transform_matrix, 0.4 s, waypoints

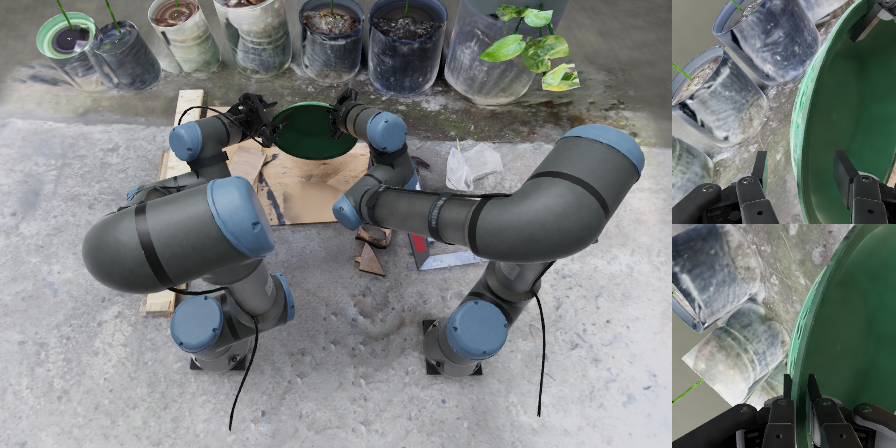R 563 23 272, 73 39 -56, -68 35 -64, 9. L 549 169 266, 71 -52 -47, -70 -50 -51, 48. Camera -196 4 1071, 46 0 -89, 2 -100 1
right matrix: 0.050 -0.683 0.729 0.563 -0.851 0.352 0.388 0.023 -0.522 -0.640 -0.564 0.272; gripper: 0.009
left matrix: -0.036 -0.701 0.712 0.549 -0.693 -0.496 -0.523 0.169 0.720 -0.512 -0.468 0.266; gripper: 0.048

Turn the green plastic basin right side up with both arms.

right matrix: 0.049 -0.684 0.728 0.563 -0.851 0.353 0.389 0.023 -0.522 -0.639 -0.565 0.272; gripper: 0.000
left matrix: -0.034 -0.709 0.704 0.560 -0.681 -0.499 -0.536 0.160 0.731 -0.498 -0.466 0.257; gripper: 0.045
